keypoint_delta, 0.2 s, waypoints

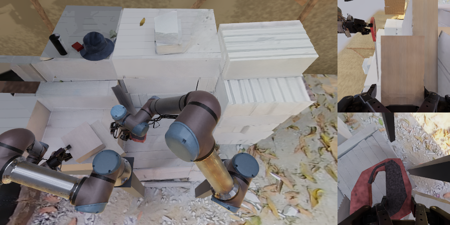R -211 1072 438, 5 100 2, -53 5 -84, 49. L -635 1233 404, 74 -2 67, 2 100 0, 87. Camera 1537, 2 87 49, 100 -2 0

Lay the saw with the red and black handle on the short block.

R486503500478502466524498532 L487497489500496500500505501
